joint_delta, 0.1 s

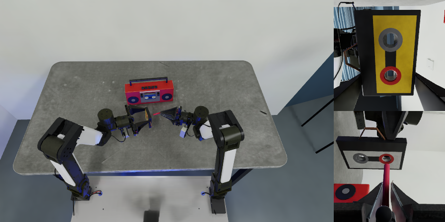R joints 16 109 37 79 -64 -87, 330 -49 169, 18 98 4, -4 -4 100, 9. L joints -23 98 31 64 47 -173, 312 27 178, 33 -94 -5, 94 33 4, 64. Camera -199 -42 981, 56 -3 -83, -1 -100 3

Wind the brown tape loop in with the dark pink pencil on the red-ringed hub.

R503502503499503501491 L500501501502501499459
